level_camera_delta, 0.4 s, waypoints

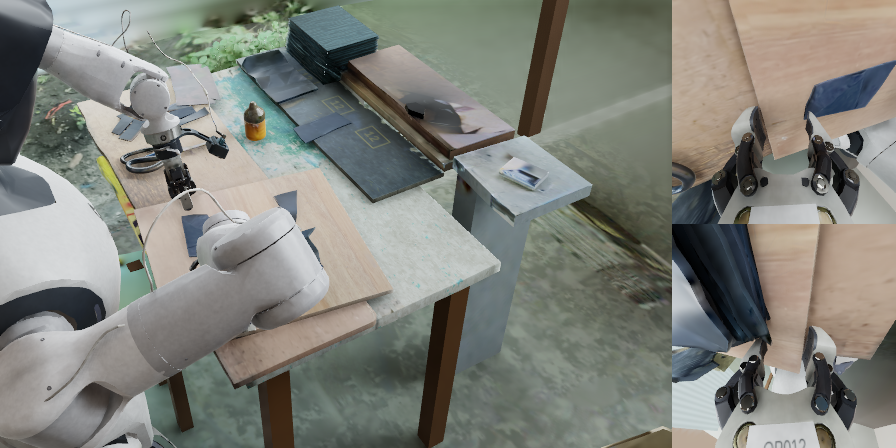R -182 1011 888, -9 96 26, 32 27 -91, 51. L -319 1012 1226, 23 94 -24, 30 -30 -91, 58. Camera 1035, 0 66 75, 100 0 0

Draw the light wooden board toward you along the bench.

R492498510503495503499 L507497486497499498498
